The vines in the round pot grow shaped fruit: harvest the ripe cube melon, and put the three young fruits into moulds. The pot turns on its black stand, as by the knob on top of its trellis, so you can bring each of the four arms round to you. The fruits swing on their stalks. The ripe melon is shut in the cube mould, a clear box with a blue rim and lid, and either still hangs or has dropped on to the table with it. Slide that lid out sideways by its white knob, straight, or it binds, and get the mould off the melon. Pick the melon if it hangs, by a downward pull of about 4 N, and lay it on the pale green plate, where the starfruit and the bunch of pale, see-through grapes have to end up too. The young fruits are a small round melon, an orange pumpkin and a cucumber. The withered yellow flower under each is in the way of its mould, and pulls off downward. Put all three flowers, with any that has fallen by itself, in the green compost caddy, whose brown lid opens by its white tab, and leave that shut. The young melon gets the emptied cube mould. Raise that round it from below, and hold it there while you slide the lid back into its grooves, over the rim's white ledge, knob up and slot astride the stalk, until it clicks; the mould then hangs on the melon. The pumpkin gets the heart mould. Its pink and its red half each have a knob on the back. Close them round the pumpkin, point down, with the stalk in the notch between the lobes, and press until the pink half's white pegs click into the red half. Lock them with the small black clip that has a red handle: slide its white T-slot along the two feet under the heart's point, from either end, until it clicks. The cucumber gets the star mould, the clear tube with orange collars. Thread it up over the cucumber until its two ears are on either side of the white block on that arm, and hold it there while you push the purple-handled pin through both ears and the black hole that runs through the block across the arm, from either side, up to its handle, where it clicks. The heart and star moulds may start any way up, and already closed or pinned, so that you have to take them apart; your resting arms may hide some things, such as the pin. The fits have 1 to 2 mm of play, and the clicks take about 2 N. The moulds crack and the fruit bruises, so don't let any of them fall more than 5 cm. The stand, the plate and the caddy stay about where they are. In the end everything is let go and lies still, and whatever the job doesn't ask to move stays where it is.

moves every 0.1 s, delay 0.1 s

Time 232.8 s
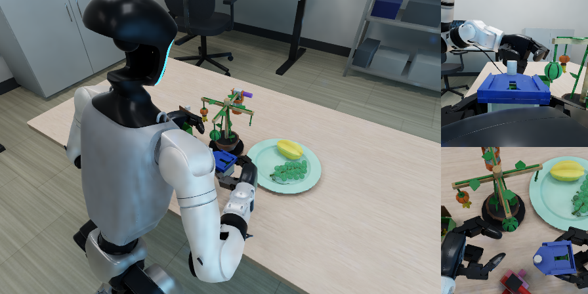C543 R500645386423497563563498577047e496625308 L481637409585508448552503585027e407631385

L505502481498505496500
L505502481497505495500
L505501483498504495500
L505501485498504496500
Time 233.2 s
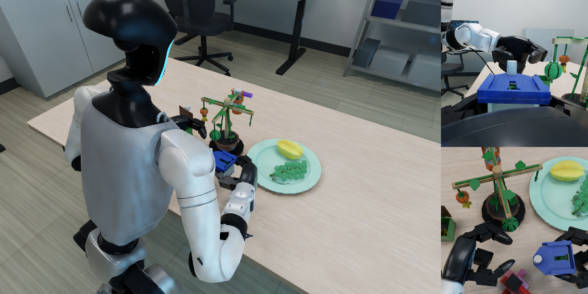C543 R500645386423497563563498577047e496625308 L483637404582504443557501582027e407631383

L504502486498504497500
L504502487498503497500
L503502487498503497500
L503501487498503497500
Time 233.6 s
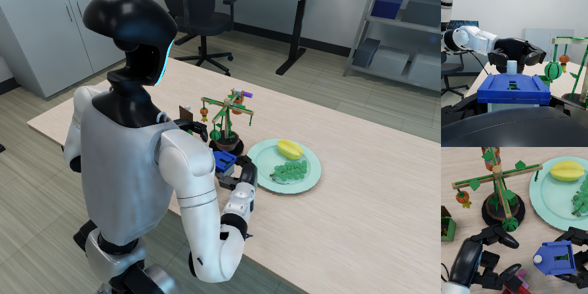C543 R500645386423497563563498577047e496625308 L484638400580500440560500580027e407631382

L503500490498502498500
L502500493
L502500495
L501501495
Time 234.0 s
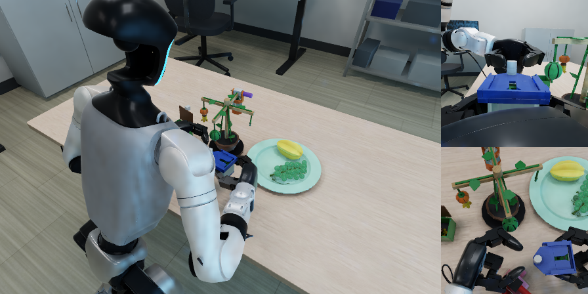C543 R500645386423497563563498577047e496625308 L484638399579499439561499579027e407631381

L501501495
L501500495
L501500496
L501500496
L501500496
L501500496
L501500496
L501500496
L501500496
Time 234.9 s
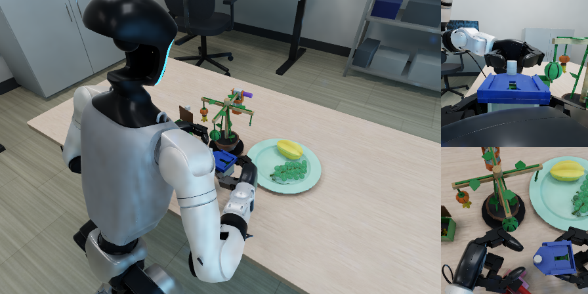C543 R500645386423497563563498577047e496625308 L484638398579499439561499579027e407631381

L501500498
hold
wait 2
L506500495
L510500492
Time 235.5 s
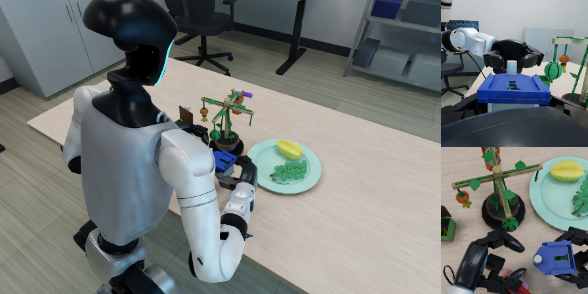C543 R500645386423497563563498577047e496625308 L484638398579498439561500579027e407631380

L511500490499500499500
L507501493
L506500494
L506499495
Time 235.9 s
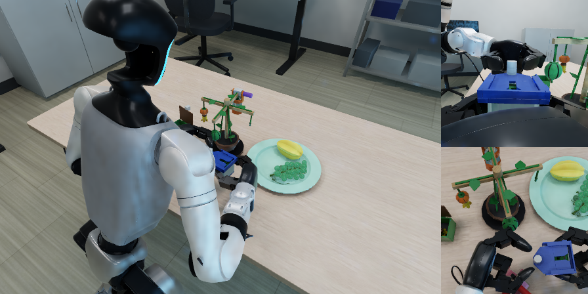C543 R500645386423497563563498577047e496625308 L487638395579497439561500580027e409632379

L507499494
L507500494500499500500
L507500493
L506500494
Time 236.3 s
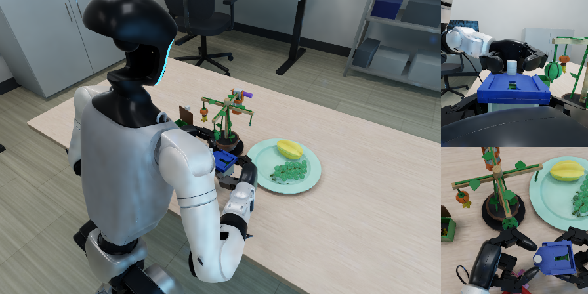C543 R500645386423497563563498577047e496625308 L489638394580496440560499580027e411633379

L503501496
L502501498
hold
hold
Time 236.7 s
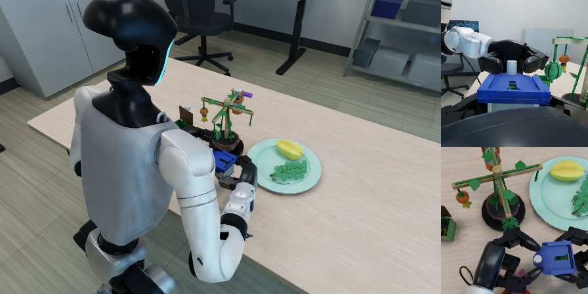C543 R500645386423497563563498577047e496625308 L490638393580497440560500580027e412633378

hold
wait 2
L500499499500500500471
L500499500500500500471
L500499500499500500481
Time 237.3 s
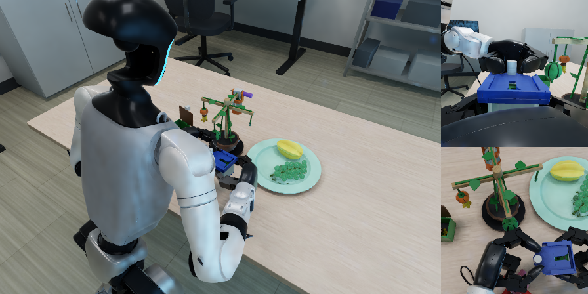C543 R500645386423497563563498577047e496625308 L491638393580497440560500580017e412633378

L500499500500500500492
L500499500500500500492
L500499500500500500492
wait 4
L499499501
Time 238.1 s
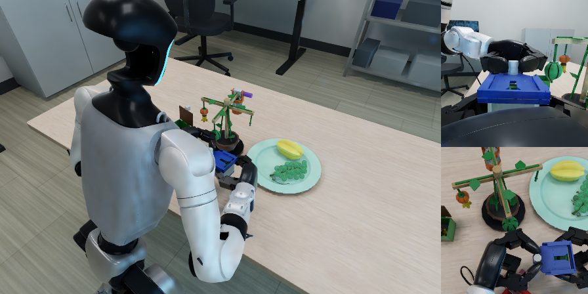C543 R500645386423497563563498577047e496625308 L491638393580497440560500580012e412633378

hold
R500500501 L496500504
L493500505
L490500508
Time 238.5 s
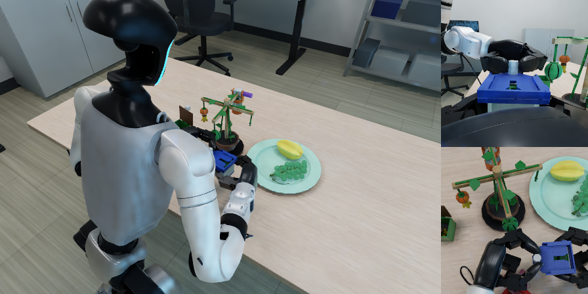C543 R500645386423497563563498577047e496625308 L490638393580497440560500580012e411633379

L490500508
L490500508
L490500508
L490500508
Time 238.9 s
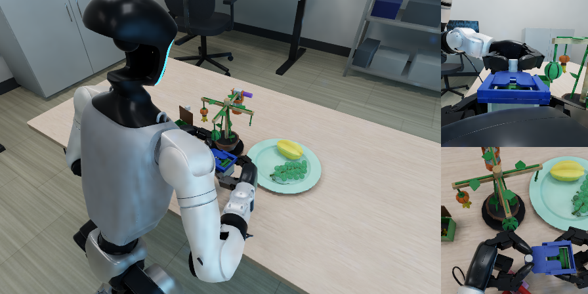C543 R500645386423497563563498577047e496625308 L487639395580497440560500580012e409632379

L490500508
L490500508
L490500508
L493499507
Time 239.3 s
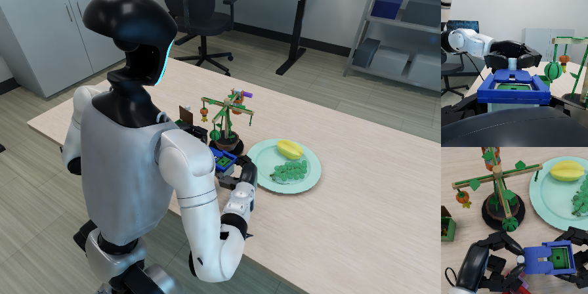C543 R500645386423497563563498577047e496625308 L484639398580497440560500580012e407631379

L493499506
L493500506
L492500506
L494500506
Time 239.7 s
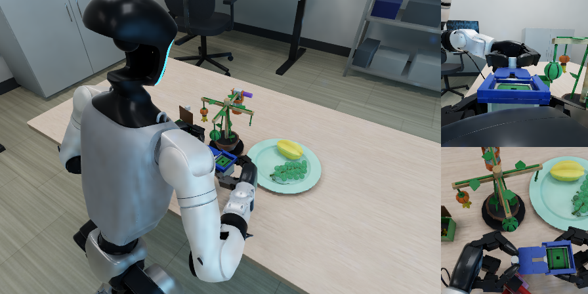C543 R500645386423497563563498577047e496625308 L482639399580497440560500580012e405630380

L494501505
L496501504
L496502503
L498501502
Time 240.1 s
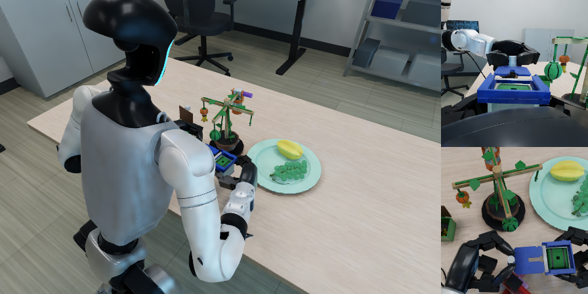C543 R500645386423497563563498577047e496625308 L481638400580496440560499580012e404629380

L498501502
L498501501
L498501501
L498501501
L498501501
L498501501
L499501502
hold
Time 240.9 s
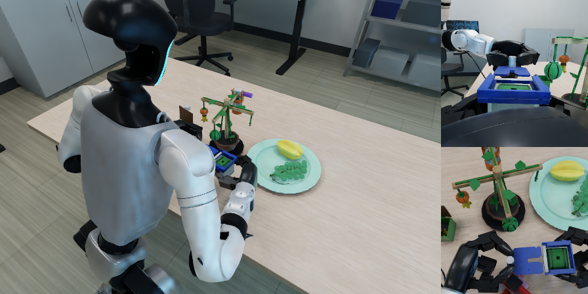C543 R500645386423497563563498577047e496625308 L480639400580497440560500580012e404629380

hold
hold
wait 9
R505500496
R509500493
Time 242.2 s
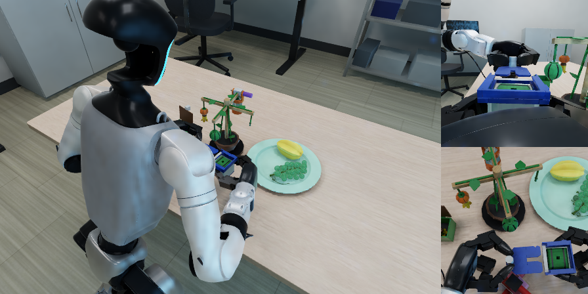C543 R500645386423497563563498577047e496625308 L480639401580497440560500580012e404629380

R521502498499495496490
R530505505498490492490
R537504512497487488490
R540502514496487487490
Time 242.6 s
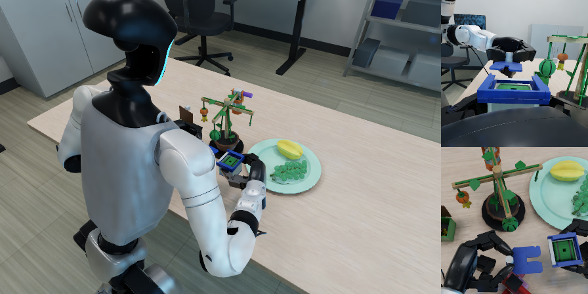C543 R507646388418502557557494582047e502624311 L480639401580497440560500580012e404629380

R530501509496491491490
R526502509495492490490
R524502511493490488490
R525503515492489484490
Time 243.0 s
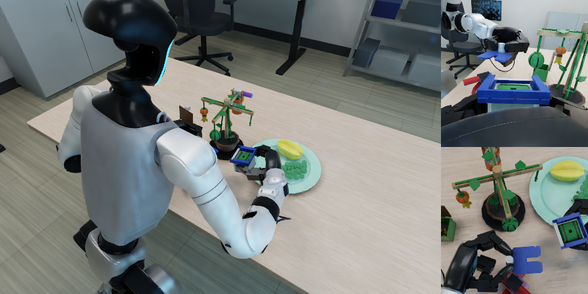C543 R516645393412514544544491590047e511624320 L480639401580497440560500580012e404629380

R522506513491489484490
R517509511490490484490
R515508511489491483490
R514509510489491483490
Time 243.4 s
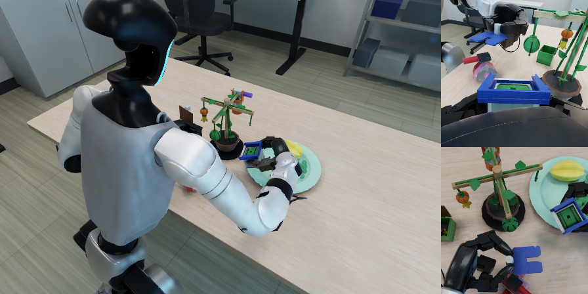C543 R522647398411535529528493596047e518621330 L480639401580497440560500580012e404629380

R514508509489491483490
R515508508489492483490
R513507508489492483490
R513506507490493482490
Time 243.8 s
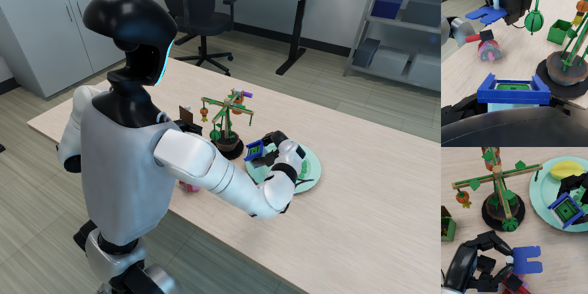C543 R526650402417555513516501599047e521618337 L480639401580497440560500580012e404629380

R514505507490493482490
R516503507490493481490
R518501507490494481490
R520499505490495481490
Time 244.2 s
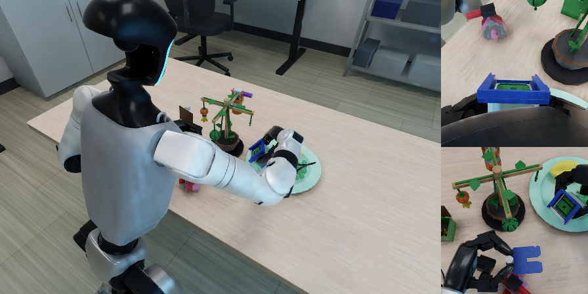C543 R529652404430572497506510599047e523614344 L480639401580497440560500580012e404629380

R522497505490495481490
R524495505490496481490
R525493504491496481490
R521500503493498485490
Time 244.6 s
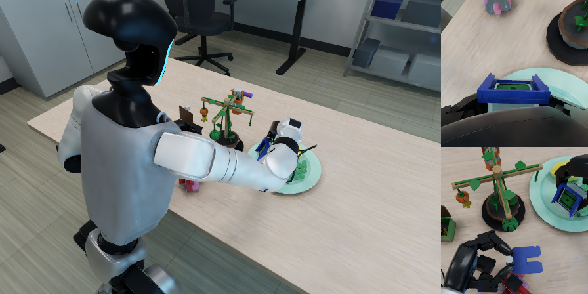C543 R535652406448584483501521598047e524611350 L480639401580497440560500580012e404629380

R517507502495499488490
R513509505497501487490
R514505507498502482490
R514501510499502479490
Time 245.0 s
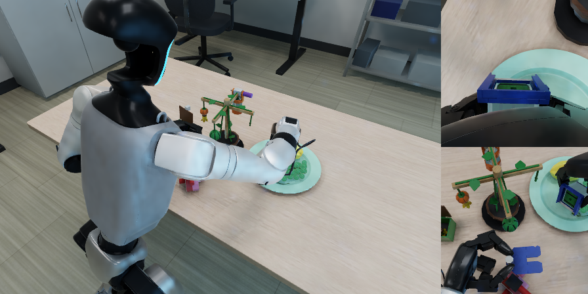C543 R538656406462589474502528596047e523610353 L480639401580497440560500580012e404629380

R513500511499502478490
R513500511499502478490
R514500510499502478490
R514499510500502478490
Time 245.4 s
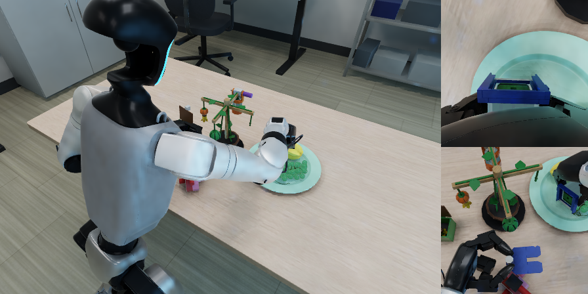C543 R540659408483594471507531595047e522611355 L480639401580497440560500580012e404629380

R514497510500502478490
R512495508500502479490
R511493506500502480490
R510491505500502481490
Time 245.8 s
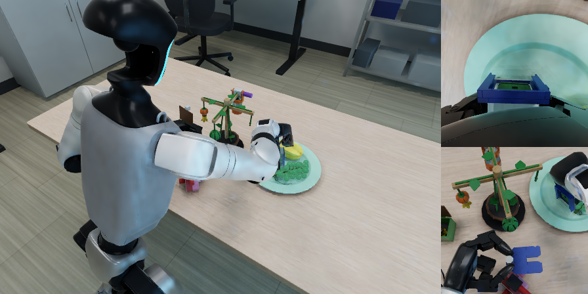C543 R542661410504595468514531594047e519613358 L480639401580497440560500580012e404629380

R508492504500502482490
R507493503500502482490
R506493502500502482490
R506493502500502482490
